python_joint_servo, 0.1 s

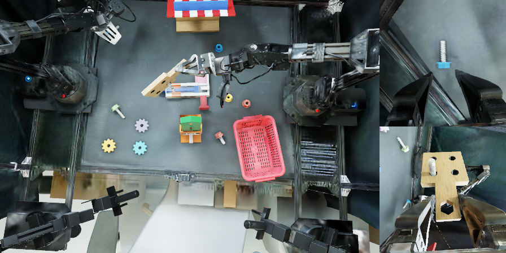R joints -8 -8 32 -65 -19 -42, -1 26 280, -18 95 -27, -24 22 94, 38. L joints 46 -15 54 29 40 -26, 233 340 63, 38 6 -92, -57 -77 -29, 38. Camera -311 -21 1048, 18 1 -98, 6 -100 0
right.servo_j([-0.134, -0.148, 0.564, -1.126, -0.335, -0.740])
right.gripper.move(0.038)
left.servo_j([0.804, -0.256, 0.939, 0.502, 0.702, -0.451])
left.gripper.move(0.038)

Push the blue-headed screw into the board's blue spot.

right.gripper.move(0.021)
left.servo_j([0.825, -0.210, 0.960, 0.545, 0.656, -0.461])
left.gripper.move(0.039)
